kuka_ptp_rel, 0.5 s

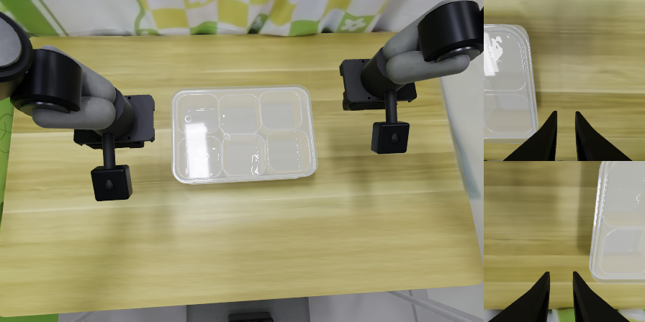R joints -54 43 -54 -87 -42 -59 -68, 443 -154 159, 0 1 -100, -2 100 1, 20. L joints -69 53 -77 -89 -46 -52 -47, 397 218 154, 0 1 -100, -2 100 1, 16. Camera 254 71 623, 20 -6 -98, -5 -100 5

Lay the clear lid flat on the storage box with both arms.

R: PTP_REL {A1 0.62, A2 0.09, A3 1.43, A4 -0.36, A5 0.82, A6 -0.68, A7 -1.52}
R: GRIP(20.1)
L: PTP_REL {A1 -0.04, A2 0.10, A3 -0.09, A4 -0.12, A5 -0.08, A6 0.02, A7 0.11}
L: GRIP(16.0)
